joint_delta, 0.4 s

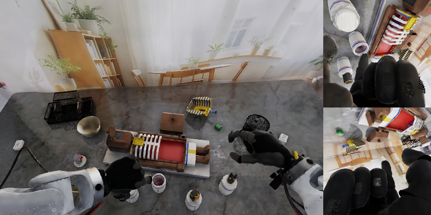R joints -57 -4 8 -114 -9 -3 -40, 382 -226 194, 16 85 -51, -99 12 -10, 33, tips -18 -129 217, -4 -164 201, -6 -114 116, 1 -118 100, 4 -112 83. L joints 52 -24 -9 -128 72 2 -12, 304 74 127, -4 -5 -100, 71 -71 0, 50, tips -28 137 200, -18 195 193, -14 134 98, -5 130 90, 3 129 80. Camera 93 -19 711, 66 1 -75, -1 -100 -2

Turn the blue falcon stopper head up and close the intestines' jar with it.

R500500500500500500500503t500500500i500500500m500500500l500500500 L503521505494522506500502t500500500i500500500m500500500
